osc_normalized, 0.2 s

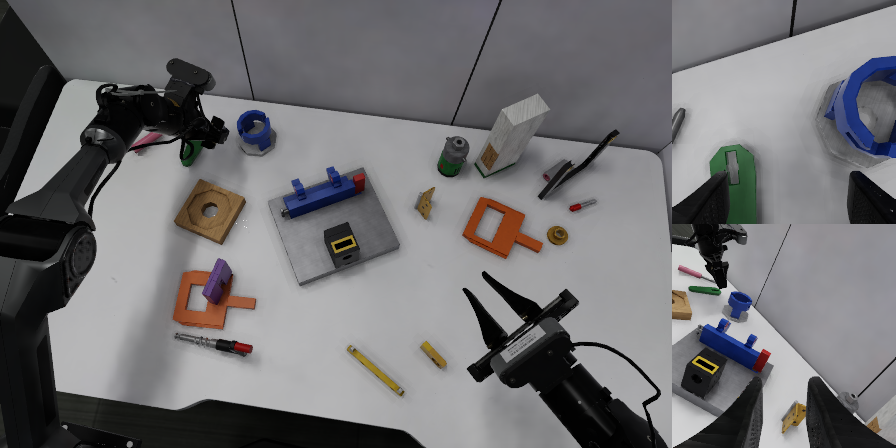R 292 -193 266, 73 65 -20, 67 -63 40, 22. L 579 272 71, 45 -18 -87, -31 -95 3, 62. Camera 101 -46 870, 38 6 -92, 16 -99 0

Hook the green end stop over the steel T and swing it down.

[0.000, 0.000, 0.000, 0.000, 0.000, 0.000, 0.57, 0.001, 0.066, -0.053, 0.012, 0.004, 0.066, -0.25]
